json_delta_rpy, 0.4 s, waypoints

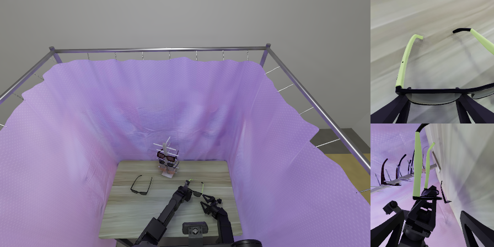R 394 -103 77, 72 68 -15, -35 17 -92, 73. L 463 3 71, 55 -42 -73, -54 -84 8, 55. Camera -48 44 1371, 68 -2 -73, -3 -100 0

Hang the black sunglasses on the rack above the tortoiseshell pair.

{"right": {"position": {"x": 0.4, "y": -2.6, "z": 3.9}, "rotation": {"roll": 0.0, "pitch": -0.3, "yaw": -0.5}, "grip": 0.74}, "left": {"position": {"x": -4.6, "y": -9.4, "z": 1.0}, "rotation": {"roll": -0.7, "pitch": 0.2, "yaw": -0.7}, "grip": 0.50}}
